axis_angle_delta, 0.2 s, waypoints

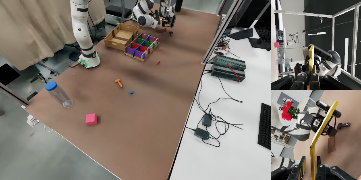R 379 88 255, -4 92 -38, 52 -31 -80, 28. L 455 139 251, 3 -93 38, -1 38 93, 6. Camera 852 -1152 858, -30 50 -81, 88 48 -2

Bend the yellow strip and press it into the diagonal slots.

right position: 0.2 0.6 -0.4; rotation: -0.62 -0.18 -0.77 0.7; gripper: 2.8
left rotation: 0.97 -0.22 -0.07 0.1; gripper: 0.0
